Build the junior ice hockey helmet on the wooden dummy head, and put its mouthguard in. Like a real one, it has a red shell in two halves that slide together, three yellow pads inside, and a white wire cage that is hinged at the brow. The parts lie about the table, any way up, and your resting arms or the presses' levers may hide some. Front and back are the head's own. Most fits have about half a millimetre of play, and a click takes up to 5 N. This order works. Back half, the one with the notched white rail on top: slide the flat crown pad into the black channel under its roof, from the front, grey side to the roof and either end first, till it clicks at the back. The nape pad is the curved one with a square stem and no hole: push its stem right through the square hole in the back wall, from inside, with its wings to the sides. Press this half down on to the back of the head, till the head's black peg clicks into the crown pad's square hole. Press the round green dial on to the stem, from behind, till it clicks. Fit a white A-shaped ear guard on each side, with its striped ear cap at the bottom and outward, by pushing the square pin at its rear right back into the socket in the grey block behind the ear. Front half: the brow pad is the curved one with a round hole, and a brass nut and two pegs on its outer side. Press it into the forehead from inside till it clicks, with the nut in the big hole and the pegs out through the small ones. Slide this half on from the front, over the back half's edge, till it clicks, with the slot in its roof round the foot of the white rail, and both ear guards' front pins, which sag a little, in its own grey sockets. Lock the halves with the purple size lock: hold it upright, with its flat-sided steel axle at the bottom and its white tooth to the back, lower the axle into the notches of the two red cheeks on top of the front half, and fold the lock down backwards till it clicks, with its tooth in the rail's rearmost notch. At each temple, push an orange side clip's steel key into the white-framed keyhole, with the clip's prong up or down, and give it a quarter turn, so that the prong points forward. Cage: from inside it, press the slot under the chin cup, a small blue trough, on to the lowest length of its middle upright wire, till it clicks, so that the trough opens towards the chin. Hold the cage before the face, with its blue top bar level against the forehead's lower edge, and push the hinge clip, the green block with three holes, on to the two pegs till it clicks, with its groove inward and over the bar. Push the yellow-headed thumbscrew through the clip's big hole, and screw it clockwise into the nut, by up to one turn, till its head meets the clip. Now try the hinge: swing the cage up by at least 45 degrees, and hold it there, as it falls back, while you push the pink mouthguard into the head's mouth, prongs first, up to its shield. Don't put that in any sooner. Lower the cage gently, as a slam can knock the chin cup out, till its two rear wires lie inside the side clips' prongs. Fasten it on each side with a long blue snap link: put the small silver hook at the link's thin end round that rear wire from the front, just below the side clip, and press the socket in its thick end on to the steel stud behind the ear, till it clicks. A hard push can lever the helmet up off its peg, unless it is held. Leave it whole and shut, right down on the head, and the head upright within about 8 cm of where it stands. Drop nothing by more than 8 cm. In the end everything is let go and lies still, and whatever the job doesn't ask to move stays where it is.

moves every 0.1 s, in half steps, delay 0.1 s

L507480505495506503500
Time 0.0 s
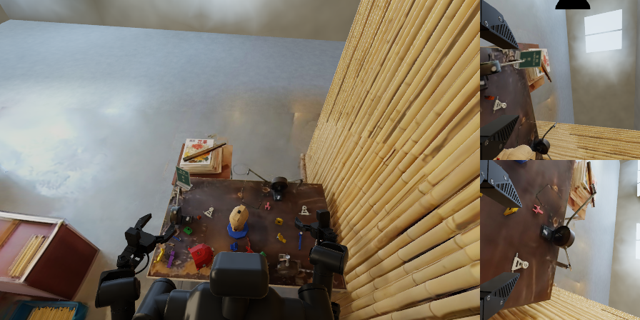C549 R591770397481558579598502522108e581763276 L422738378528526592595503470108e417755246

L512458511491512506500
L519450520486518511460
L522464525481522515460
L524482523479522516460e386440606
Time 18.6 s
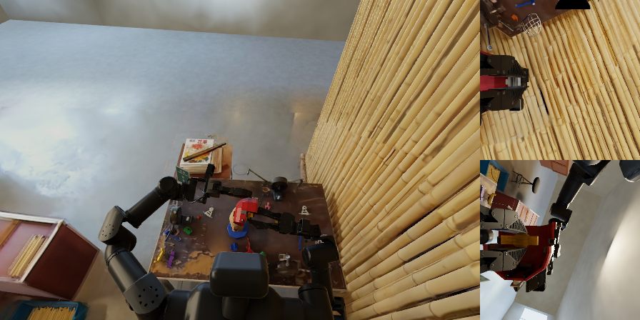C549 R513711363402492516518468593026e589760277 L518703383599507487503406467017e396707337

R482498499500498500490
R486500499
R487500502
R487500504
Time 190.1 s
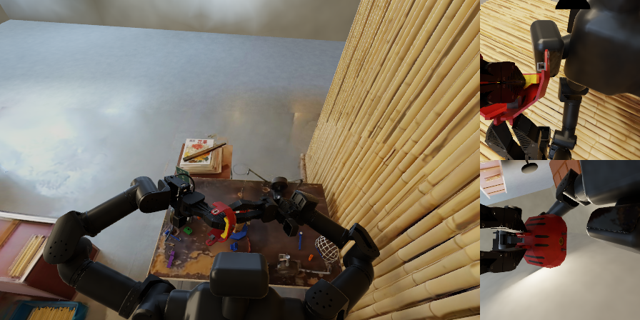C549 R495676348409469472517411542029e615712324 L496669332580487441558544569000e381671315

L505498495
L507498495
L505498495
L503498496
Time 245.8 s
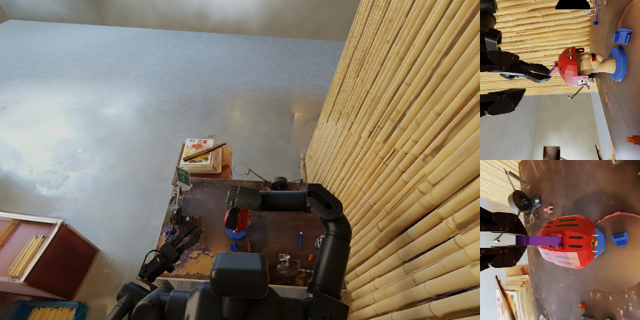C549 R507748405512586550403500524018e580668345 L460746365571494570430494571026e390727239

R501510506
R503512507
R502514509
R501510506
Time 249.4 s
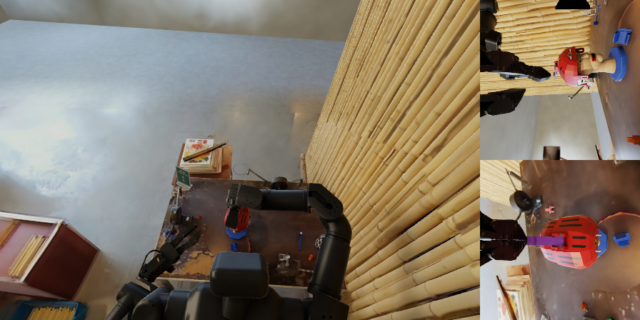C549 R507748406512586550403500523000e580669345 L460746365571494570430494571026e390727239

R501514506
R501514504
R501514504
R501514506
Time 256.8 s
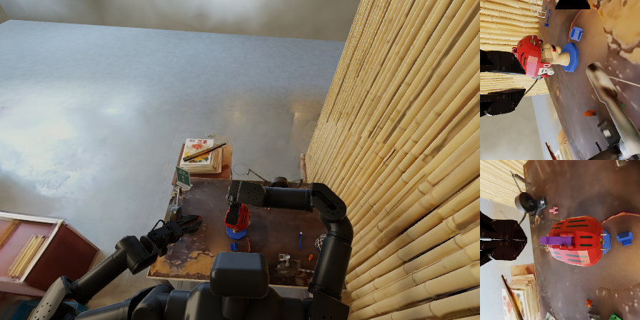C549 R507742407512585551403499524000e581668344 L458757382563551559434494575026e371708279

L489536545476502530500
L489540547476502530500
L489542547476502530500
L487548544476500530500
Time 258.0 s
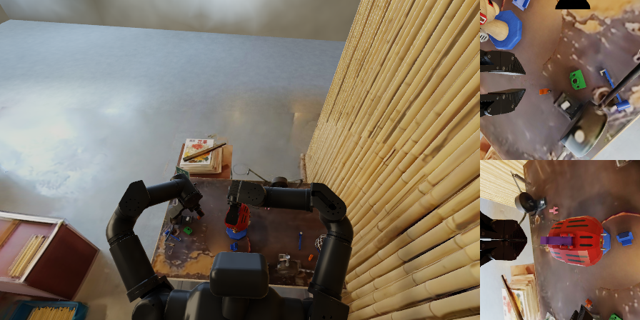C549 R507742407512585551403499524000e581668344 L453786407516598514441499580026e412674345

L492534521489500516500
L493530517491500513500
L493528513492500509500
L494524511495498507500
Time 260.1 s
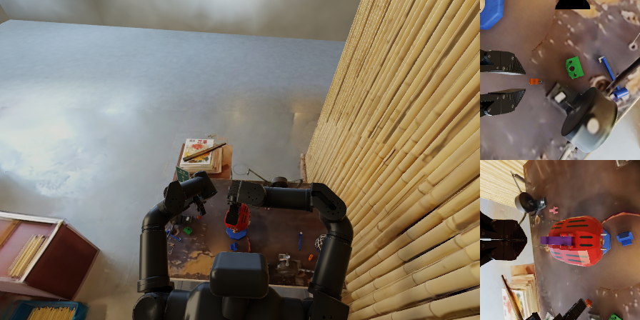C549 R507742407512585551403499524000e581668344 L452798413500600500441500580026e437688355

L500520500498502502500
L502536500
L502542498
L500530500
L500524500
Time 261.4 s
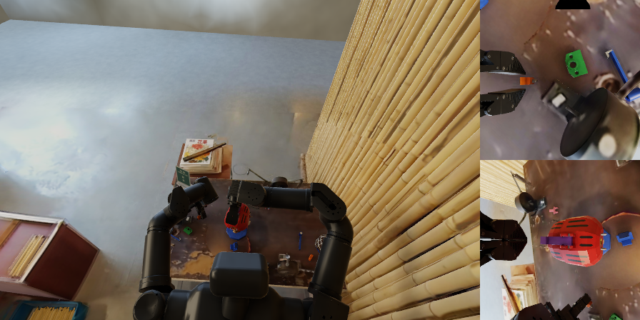C549 R507742407512585551403499524000e581668344 L451810414499600499441500581026e439698355

hold
L500500500500502500473
L502500500500502500473
L502500500500502500482
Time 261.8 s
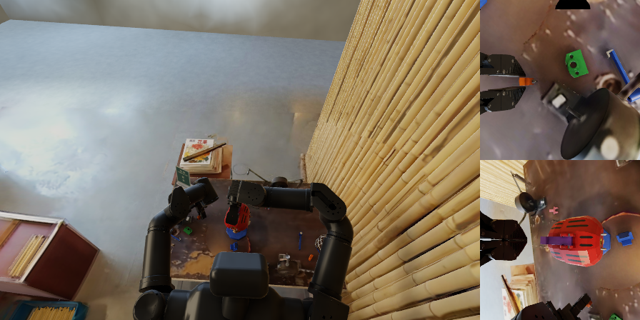C549 R507742407512585551403499524000e581668344 L452811414499600499441500581013e439698355

L500500502502500500492
L500500502502500500492
L502500498500500500492
hold
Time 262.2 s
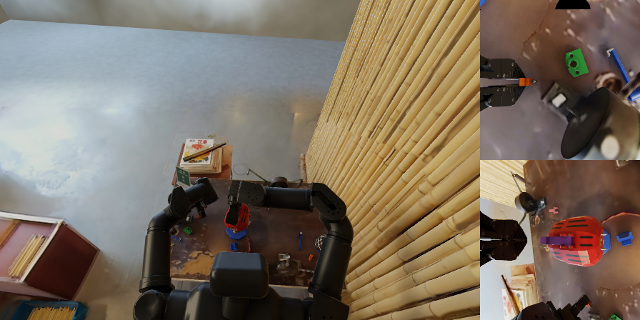C549 R507742407512585551403499524000e581668344 L452811414499600500442500581008e439698355

hold
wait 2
R508472502 L500488500
R518446501498502498500 L500476500
R547424507493506497530 L500450502
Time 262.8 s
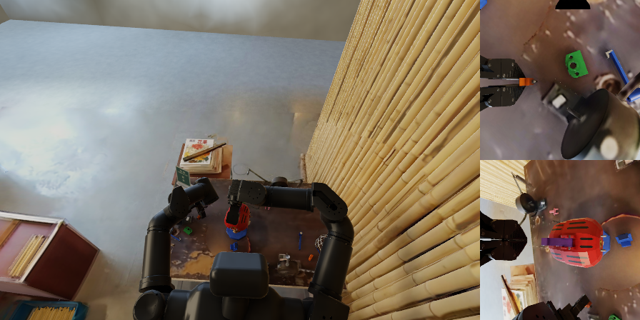C549 R508739407512586550403500524000e582667344 L452810413499600500442500581008e439697355

R572420508487508493530 L500432502
R582446508487510493525 L504444503500494498492
R575476502489508496509 L506466499500488498492
R576496496487508495500 L505480497500486500492
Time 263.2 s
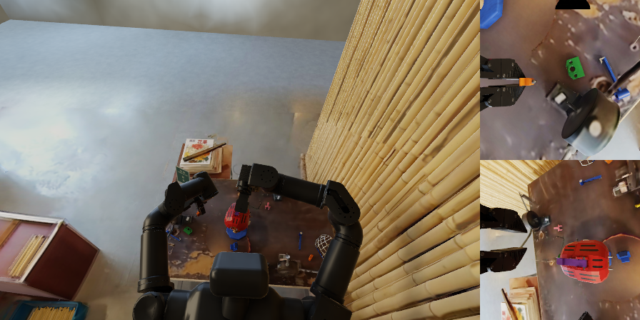C549 R522727408519589542404507529028e587662340 L452799413500600499439500579008e437690355

R551500498491506496500 L502486500502490500492
R548510495490506498500e515488487 L506486501502486500492
R560520487486506497500e521488484 L507482495500478500492
R577520491487508495500 L509478496500476500492
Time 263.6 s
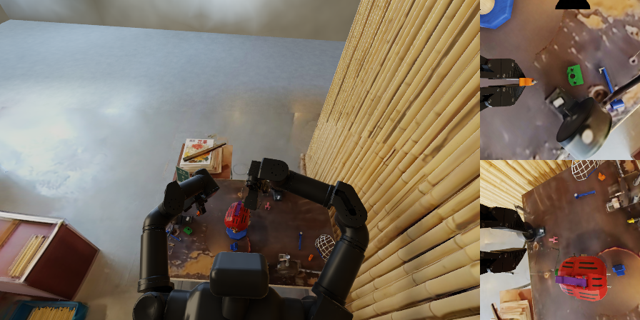C549 R533728406522592533406511531029e591661338 L453796412499600500431500572008e437690355

R552516494491506496500 L507486497500484500492
R547520489490506498500 L506490499500484500492e504512501
R555528480488506498500 L507488495500478500492e504512501
R570536477486508497500e528498483 L514486492500474498492
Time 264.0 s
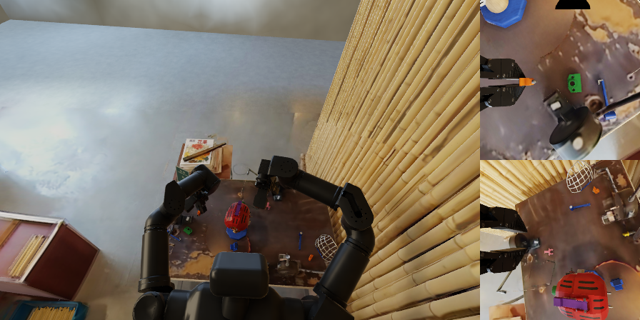C549 R545731404525593526407516535029e596661335 L454793411499600500422499562008e439691355

R544526482490506500500e513490486 L505490497500484500492
R546522482490506498500 L507492497500484500492
R553528478488506500500 L507490493500478500492
R565536472486508499500 L507488495500474500492
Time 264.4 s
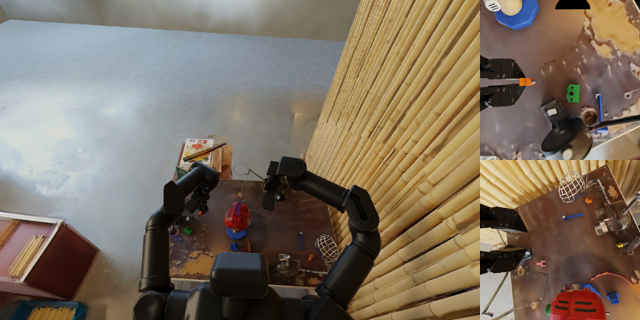C549 R555736400527595517409519537029e600661333 L456790410499600499413499550008e440692355

R545528480490506500500 L503492496500482500492
R539528475490506500500e515498487 L503494496500484500492
R549534469487508502500e520498483 L505492493500478498492
R562536465485510501500 L505490495500474500492e486494499
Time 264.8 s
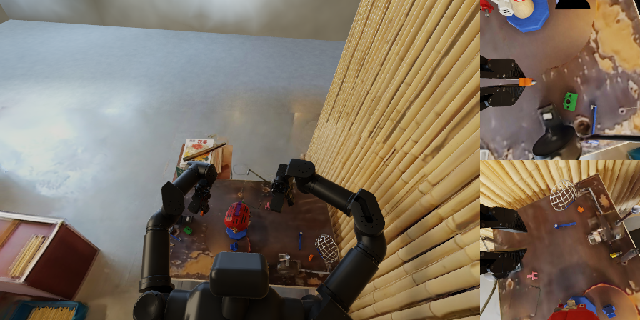C549 R564742396527596509411522540029e605663330 L457788409499600499407499537008e440693355

R541526475492506500500 L500496498500484500492e494490499
R538528475492506500500 L491494502501486504492
R543536466487508502500 L499492496502478502492
R553544459485510503500e524510482 L501490496502474502492
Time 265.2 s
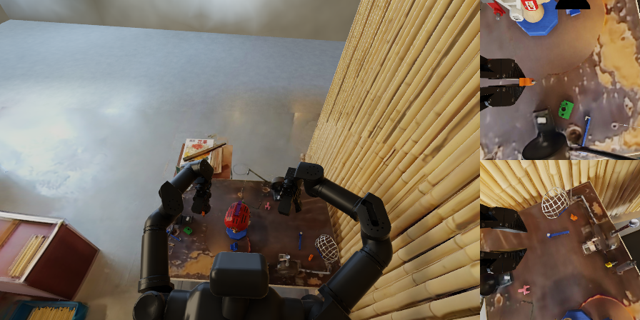C549 R573747390527596501413524542029e609665327 L459786408500600499403500523008e437692355

R536530470489508502500e513498486 L497494495500484502492
R536528472492508500500 L501496496500484502492
R539536465491508502500 L505494495500478500492
R547548456487508504500 L502492492500476500492
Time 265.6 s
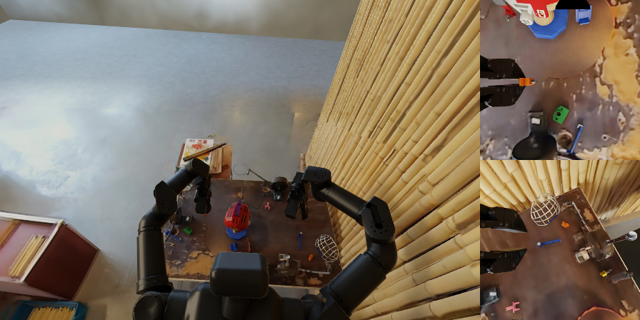C549 R582754384526596492415526546029e613667324 L460785407499600499400499508008e432691354

R530534469491506504500 L501494494500484500492
R526536470491506502500 L503496494500486502492
R532546463491508502500e514510489 L505494495500480502492
R537558454489510504500e517516485 L503492493500476500492
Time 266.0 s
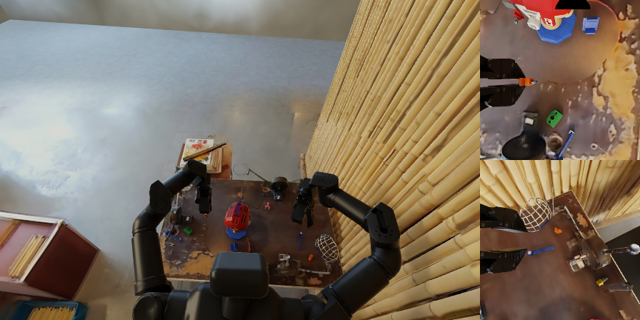C549 R588761378523596485417527548029e617670321 L461783406499600499400499494008e427688353

R528536469491506502500 L501496494500484500492
R522540472493506503500 L503496493500484502492
R524552470493506505500 L505494493500478502492
R530566459489508504500 L505492493500476500492
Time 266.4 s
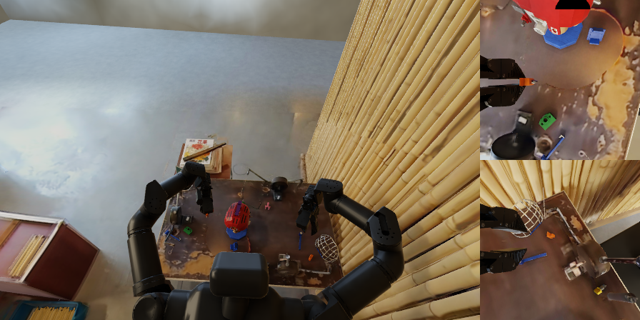C549 R594770371520596480418528551029e620673319 L462782405499600499402499479008e423686352

R520544471491506502500 L503496494500484500492
R515546474494504501500 L503498494500484500492
R517558475495506503500 L503496493500478500492
R523572466493508503500 L503494493500476502492
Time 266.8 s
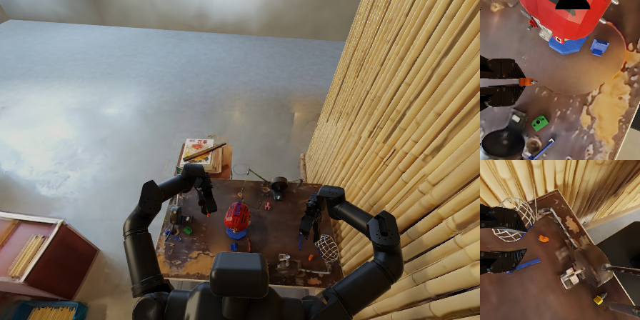C549 R598780366517595475420528553029e621677318 L463781404500600499406499465008e420684351

R515550474494504501500 L503496494500484502492
R510550482494502501500 L503498493500484500492
R507564485495502503500 L503496493500478500492
R512576478496504501500e496542509 L505496493500476502492
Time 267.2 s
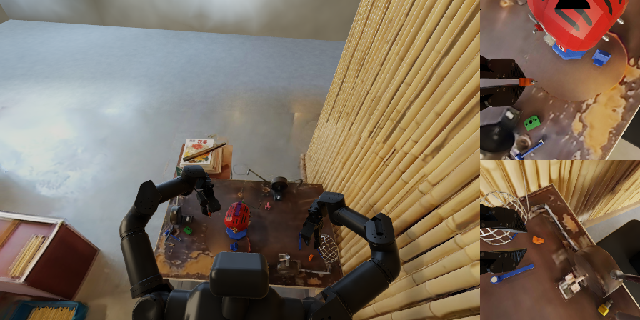C549 R600791363515595471421529554029e621682319 L464780403499600499412499452008e417682350

R510552482e499532504 L505496495500484502492
R500522490 L506498491500478500492
R498504500 L506496489502466500492
L511496488502462500492
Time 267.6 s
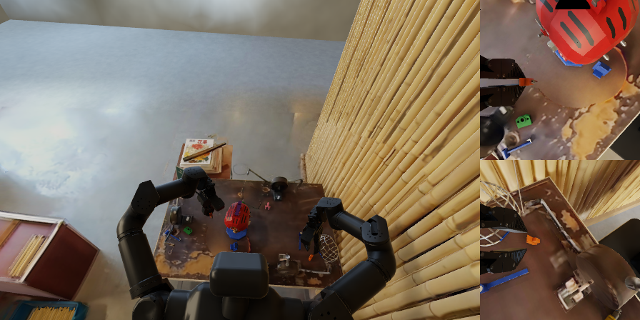C549 R602799360514594469422530555029e621686320 L466780402499600499422499437008e416680349

L512496488500462500492
L512500488500462500492
L512500488500462500492
L512502488500462502492
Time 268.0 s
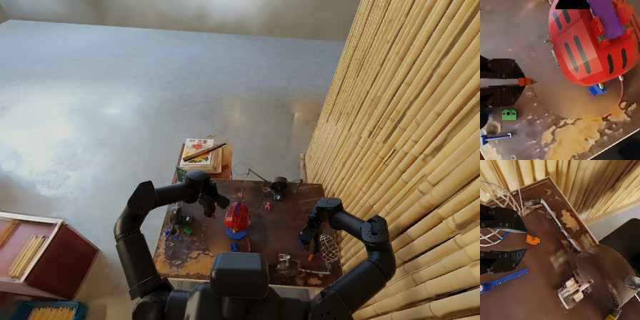C549 R602799360514594470422529555029e621686320 L468779399499600499443499418008e415678348

L512504490500462502492
L514512489500462500492e503514505
L513522486500462500492e503522507
L519518485500478500492
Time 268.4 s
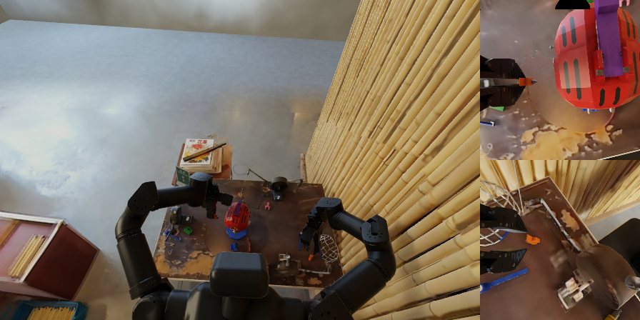C549 R602799360514594470422529555029e621686320 L470781397499600499470498405008e416679348

L522506490
L522500494
L515502497
L513502496
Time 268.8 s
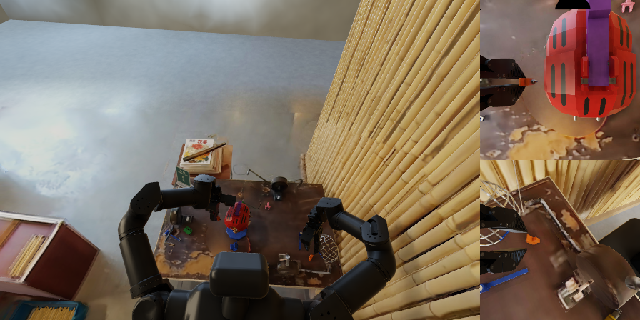C549 R602799360514594470422529555029e621686320 L474782396499600499475499403008e418680349

L513502496
L515502497
L511502496
L504500499
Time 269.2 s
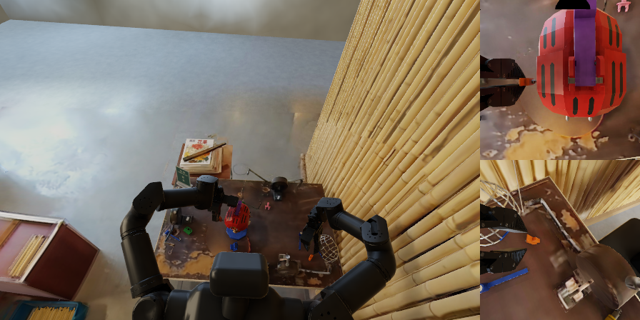C549 R602799360514594470422529555029e621686320 L477782395499600499475499403008e419681350

hold
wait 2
L502502498500500502492
L505502497499500506492
L505500497
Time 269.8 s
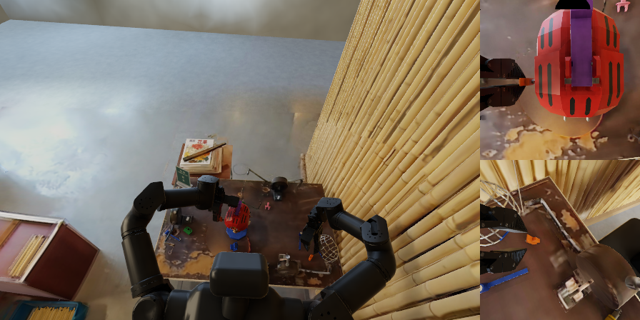C549 R602799360514594470422529555029e621686320 L477782395498600499475498403008e420681350

L504500499
hold
hold
hold
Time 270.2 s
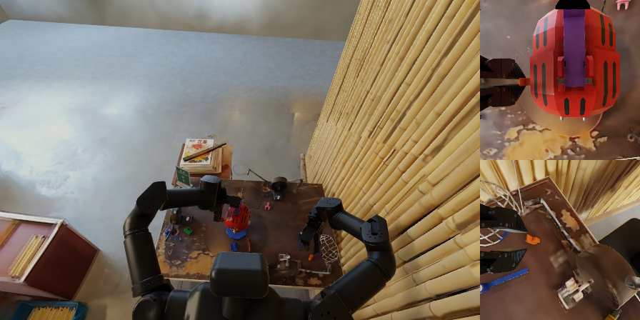C549 R602799360514594470422529555029e621686320 L478782394497600498475497403008e422680351

hold
L500502498
hold
L504502499
L507500497
L507500497
L506500499
L506500499
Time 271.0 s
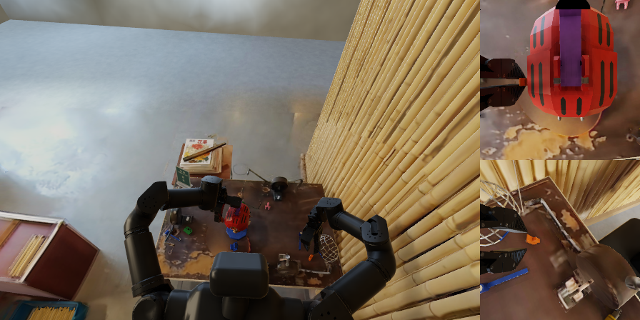C549 R602799360514594470422529555029e621686320 L479782394497600498475497403008e423681351

L506500499
L504500499
hold
hold
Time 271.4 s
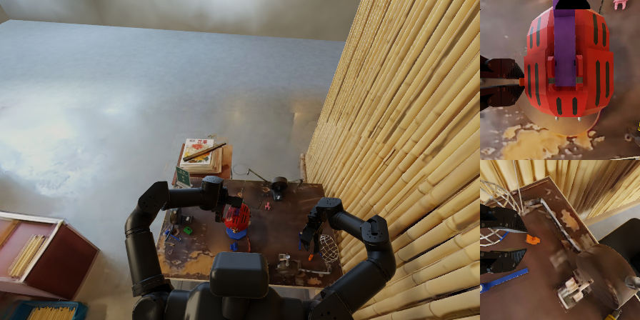C549 R602799360514594470422529555029e621686320 L480782394497600498475497403008e423681351

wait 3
L500500498500498502492
L500500498501498504492
L504502499
L504500499
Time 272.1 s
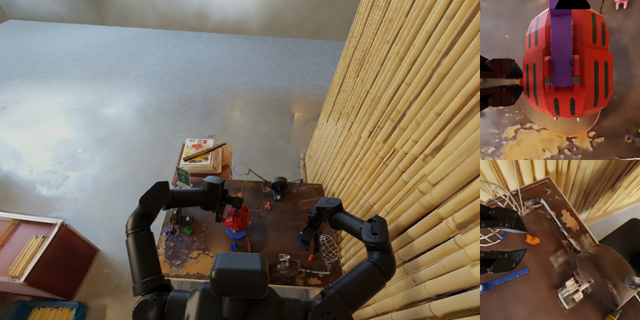C549 R602799360514594470422529555029e621686320 L480782394495600499476497403008e424680352

L504500499
L505500497
L504500499
hold
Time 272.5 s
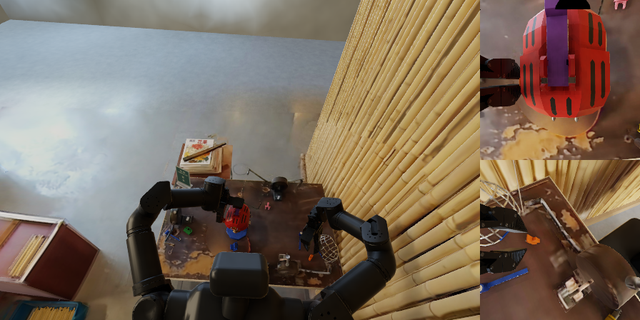C549 R602799360514594470422529555029e621686320 L481782393495600499476498403008e424680352

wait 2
L502502498513498494492
L502502498527496485492
L501500496533498486492
L501500496534500490492
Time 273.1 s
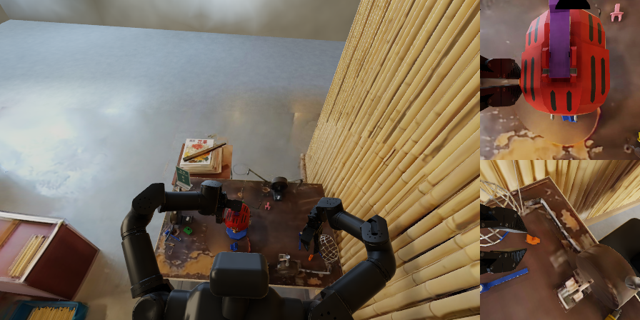C549 R602799360514594470422529555029e621686320 L481783394501599512478512403008e419681350

L501500496536500493492
L501500496534500492492
L501500496534500492492
L501500496534500492492
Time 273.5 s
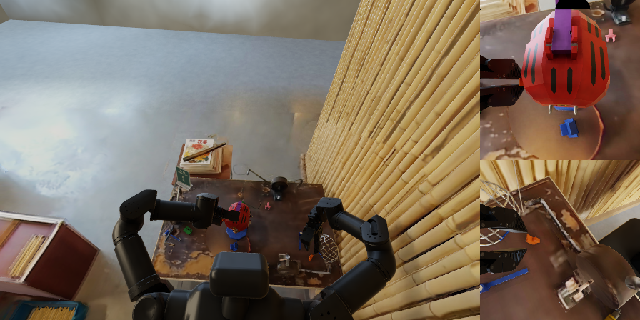C549 R602799360514594470422529555029e621686320 L481783394506592537480538410008e410687347

L501500494534500492492
L501502494532500492492
L501502494532500492492
L501502494532500492492
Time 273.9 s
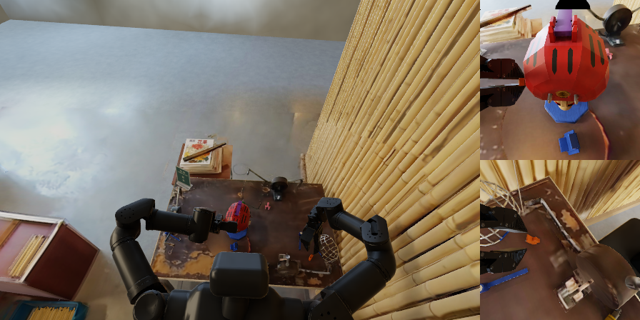C549 R602799360514594470422529555029e621686320 L481782395511579560483561422008e405696344

L501502494533500490492e488548488
L501504494534498490492e492546486
L501504494534498492492
L501504494532500492492
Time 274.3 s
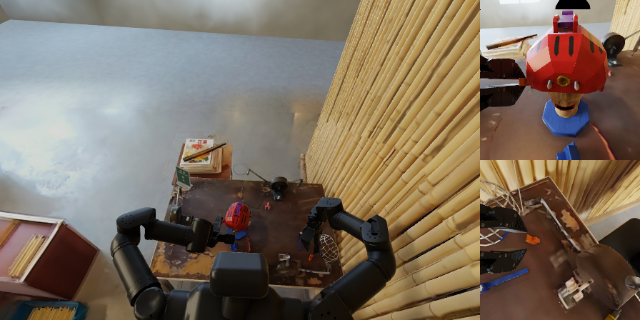C549 R602799360514594470422529555029e621686320 L481782395515560578489580441008e402707341

L501504494532500492492
L501504494534500492492
L501504496534500492492e505542487
L501506496532498492492e506536489
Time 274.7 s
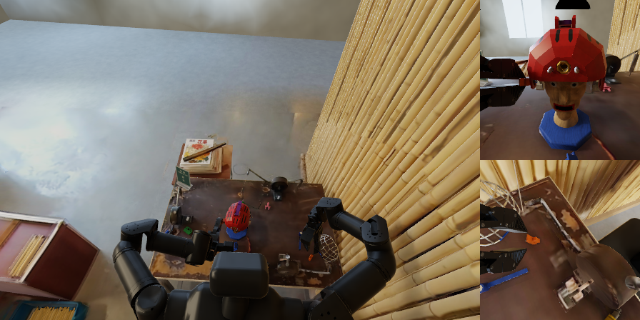C549 R602799360514594470422529555029e621686320 L482782394517537591494593463008e402719337

L500506498532498492492
L501506496534500492492
L500504498534500494492
L500504498534500492492
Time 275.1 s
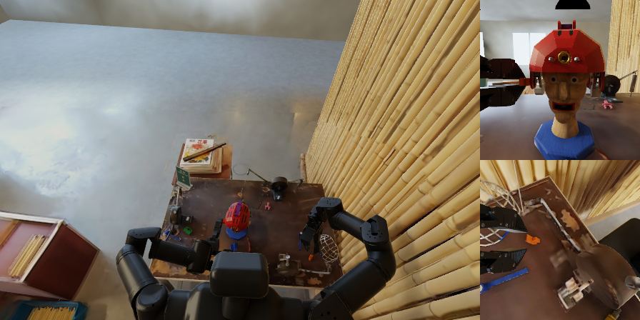C549 R602799360514594470422529555029e621686320 L481781394518512598500599488008e403727334

L500506498519500496492
L500506498e500518488
Le496510491
hold
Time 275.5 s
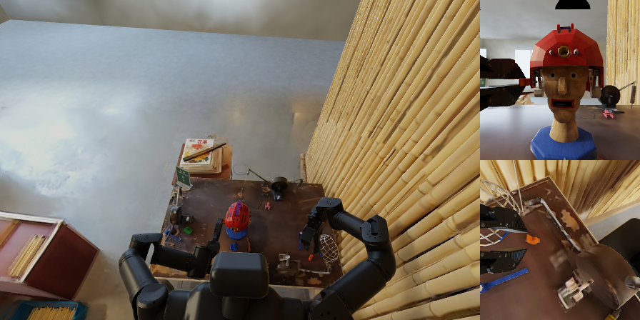C549 R602799360514594470422529555029e621686320 L482782394518500598503600500008e404732331

hold
hold
L498502498500500500514
L498500498500500500508
L500500500500500500506
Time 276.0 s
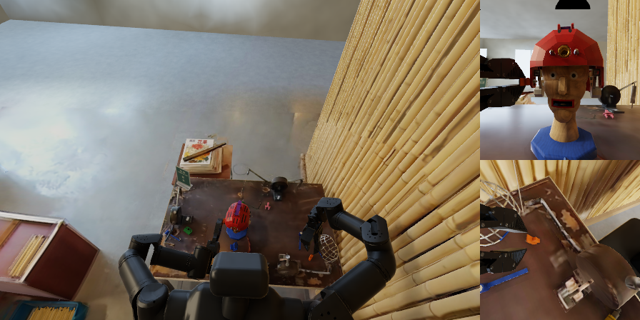C549 R602799360514594470422529555029e621686320 L482782394518500598503600499012e404733331

hold
hold
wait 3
L498500489
L496500479
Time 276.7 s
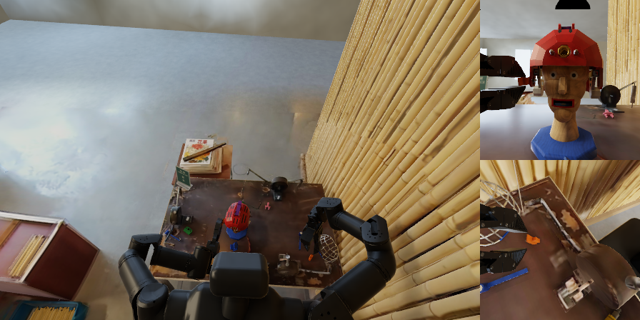C549 R602799360514594470422529555029e621686320 L482782394518500598503600500015e404733330

L494502468
L493502464e484524466
L495502464e485526462
L494506466
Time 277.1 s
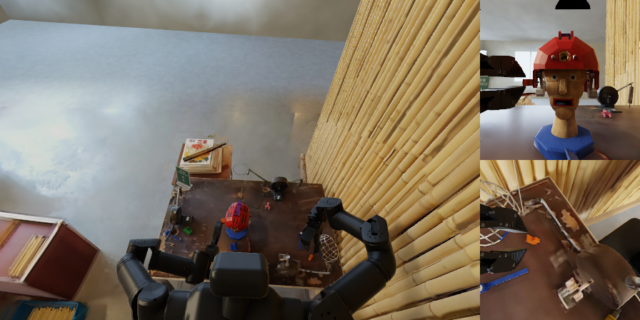C549 R602799360514594470422529555029e621686320 L481781389518499598502600500015e402735327

L497502475
L496500481
L497500483
L497500485e491514474
